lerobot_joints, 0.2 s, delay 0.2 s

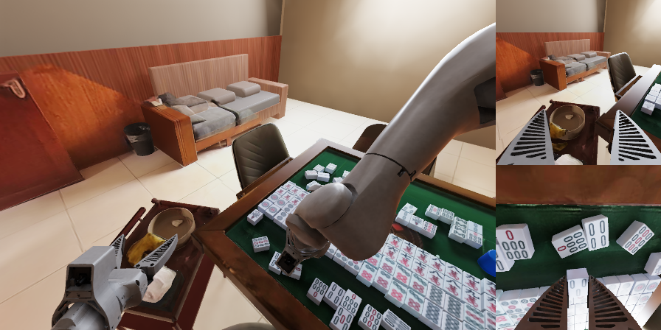R joints 58 -22 -133 -148 25 -79 28, 394 -143 28, 41 -18 -90, 66 73 16, 35. L joints 128 -4 -9 -163 -4 17 -6, 342 269 141, 93 2 -37, 2 -100 -2, 119. Base. Camera 49 25 583, 81 0 -59, 0 -100 0
{"right_j1.pos": 57.9, "right_j2.pos": -22.5, "right_j3.pos": -133.4, "right_j4.pos": -147.9, "right_j5.pos": 24.6, "right_j6.pos": -79.3, "right_j7.pos": 28.5, "right_grip.pos": 29, "left_j1.pos": 127.6, "left_j2.pos": -4.2, "left_j3.pos": -8.6, "left_j4.pos": -163.0, "left_j5.pos": -4.2, "left_j6.pos": 16.9, "left_j7.pos": -5.7, "left_grip.pos": 99, "forward.pos": 0.0, "left.pos": 0.0, "turn_left.pos": 0.0}

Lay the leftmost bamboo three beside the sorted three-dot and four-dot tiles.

{"right_j1.pos": 57.2, "right_j2.pos": -20.6, "right_j3.pos": -134.0, "right_j4.pos": -146.0, "right_j5.pos": 29.2, "right_j6.pos": -78.8, "right_j7.pos": 23.1, "right_grip.pos": 24, "left_j1.pos": 127.6, "left_j2.pos": -4.2, "left_j3.pos": -8.6, "left_j4.pos": -163.0, "left_j5.pos": -4.2, "left_j6.pos": 16.9, "left_j7.pos": -5.7, "left_grip.pos": 99, "forward.pos": -0.2, "left.pos": 0.1, "turn_left.pos": 0.0}
